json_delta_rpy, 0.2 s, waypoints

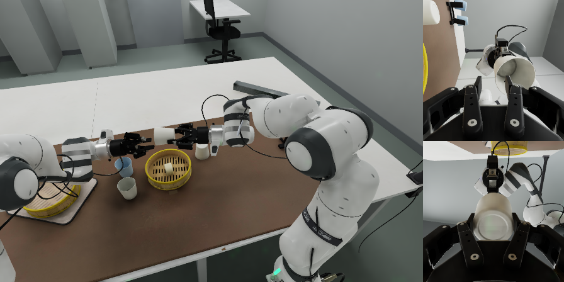R 523 -46 264, 23 97 -1, -97 23 0, 63. L 546 38 224, -22 -97 12, 2 12 99, 40. Camera -213 -11 897, 71 -21 -68, -28 -96 0

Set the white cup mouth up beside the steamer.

{"right": {"position": {"x": 0.2, "y": 2.0, "z": 2.0}, "rotation": {"roll": 0.5, "pitch": -0.2, "yaw": 0.1}, "grip": 0.26}, "left": {"position": {"x": 0.0, "y": 0.0, "z": -0.1}, "grip": 0.46}}
